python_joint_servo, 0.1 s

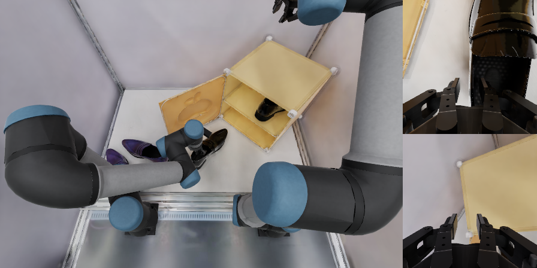R joints -186 -93 62 -92 -90 51, 545 -233 643, 53 -5 -84, -72 -55 -42, 30. L joints -241 -91 137 -137 -81 -27, 328 63 75, 14 5 -99, -55 -82 -12, 30. Camera -79 8 960, 50 2 -87, 1 -100 -2
right.servo_j([-3.253, -1.622, 1.084, -1.602, -1.565, 0.896])
right.gripper.move(0.030)
left.servo_j([-4.210, -1.592, 2.391, -2.393, -1.422, -0.469])
left.gripper.move(0.030)

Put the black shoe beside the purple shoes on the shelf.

left.servo_j([-4.271, -1.663, 2.514, -2.575, -1.343, -0.506])
